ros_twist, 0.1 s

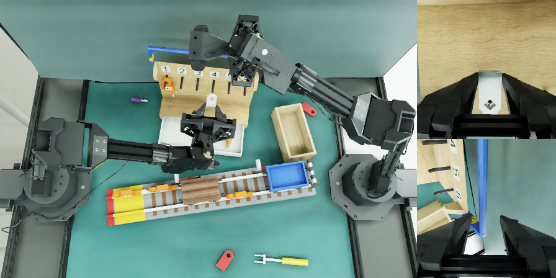R 263 -72 342, 51 -6 -86, 86 -10 51, 34. L 207 3 153, 88 -10 -46, 12 99 2, 27. Camera -198 26 1035, 33 -2 -94, -1 -100 1

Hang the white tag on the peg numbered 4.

right_twist: {linear: {x: 0.000, y: 0.000, z: 0.000}, angular: {x: 0.00, y: 0.00, z: 0.00}}
right_gripper: {position: 0.034}
left_twist: {linear: {x: 0.000, y: 0.000, z: 0.000}, angular: {x: 0.00, y: 0.00, z: 0.00}}
left_gripper: {position: 0.000}
